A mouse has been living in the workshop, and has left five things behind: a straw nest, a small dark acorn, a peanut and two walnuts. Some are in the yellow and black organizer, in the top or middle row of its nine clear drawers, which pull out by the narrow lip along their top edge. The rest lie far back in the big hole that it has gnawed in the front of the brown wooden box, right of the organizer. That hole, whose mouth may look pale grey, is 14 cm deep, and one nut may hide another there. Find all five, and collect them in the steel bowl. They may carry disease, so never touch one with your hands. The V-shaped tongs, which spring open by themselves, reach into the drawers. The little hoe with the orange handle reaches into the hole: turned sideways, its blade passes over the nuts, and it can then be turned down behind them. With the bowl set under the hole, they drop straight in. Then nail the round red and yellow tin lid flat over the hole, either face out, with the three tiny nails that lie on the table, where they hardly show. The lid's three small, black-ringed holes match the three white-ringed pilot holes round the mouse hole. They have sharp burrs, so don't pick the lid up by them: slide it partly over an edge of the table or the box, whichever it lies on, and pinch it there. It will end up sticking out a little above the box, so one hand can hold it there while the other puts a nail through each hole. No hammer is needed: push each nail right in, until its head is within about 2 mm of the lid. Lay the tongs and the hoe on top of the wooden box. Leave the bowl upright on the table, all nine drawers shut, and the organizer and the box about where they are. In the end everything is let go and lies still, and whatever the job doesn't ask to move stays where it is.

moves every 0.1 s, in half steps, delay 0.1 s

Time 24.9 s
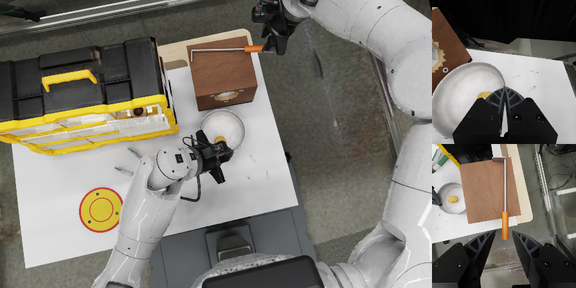C579 R530708358474597500498499600036e576613293 L508742292561574528542500409003e443699199

L458500462
L465500466500496500498
L469502472
L478502476
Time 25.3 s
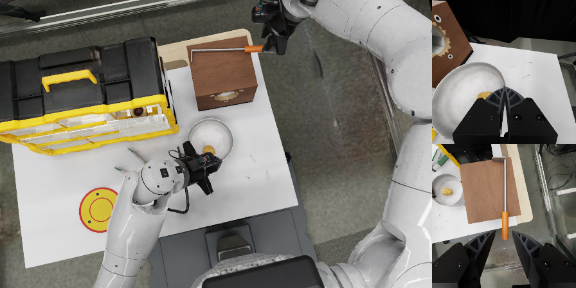C579 R530708358474597500498499600036e576613293 L501743285560574530545500411003e439696190

L480500482500496500498
L489500490500496500515
L497500496500500500515
L501500498500500500510
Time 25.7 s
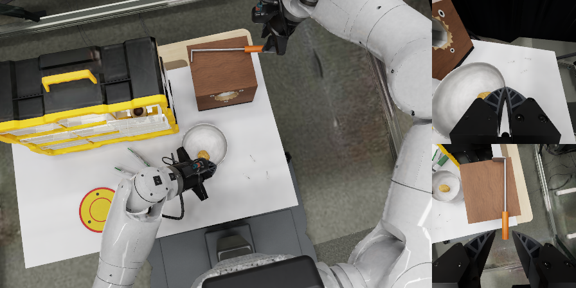C579 R530708358474597500498499600036e576613293 L497743282559574531546500411011e437695185

hold
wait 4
R484500492500502504500 L491488496
R469498485503504508500 L482478491
R438494468508508517500 L466466488
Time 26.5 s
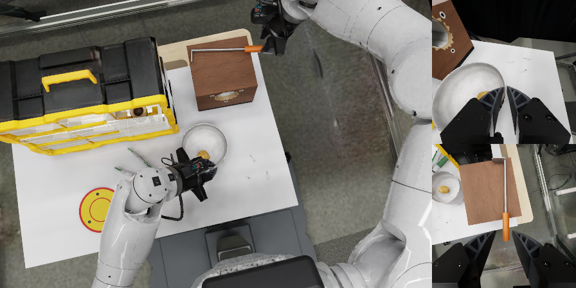C579 R527709357472596501500499600036e578612293 L496741281559574531547500411017e436694184

R415494455510510525500 L454458485
R398494440510510529500 L436466499516494517500
R390494437512512530500 L426476511530488534500
R390496428512512530500 L417484512538486542500
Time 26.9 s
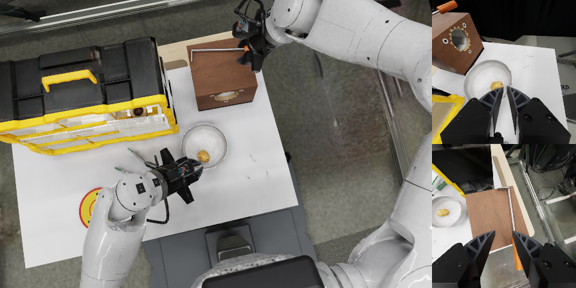C579 R508708348455588515511489599036e584612291 L484733282548576543550516415017e432689177

R396504420511512532500e537538497 L407486518542486547500
R409514408510508525500e525544503 L405486515542484547500
R417518399511506519500 L408482512542484547500e515462430
R428522391512504512500 L409478506543486545500
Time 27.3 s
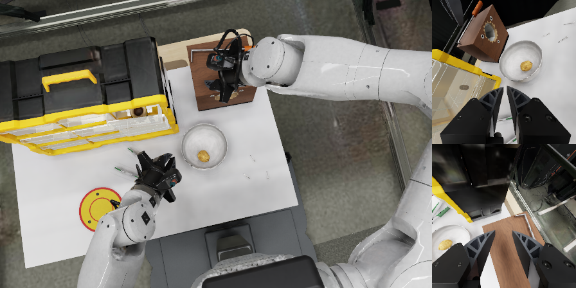C579 R492710335443578527521482596036e589617291 L465729288519570569547555431017e431682166

R441532381510502507500 L410472504543486540500
R445534379510502507500 L406462498545490532500
R447536378510502507500 L405456495548496525500
R446540379510502507500 L401450489548496525500
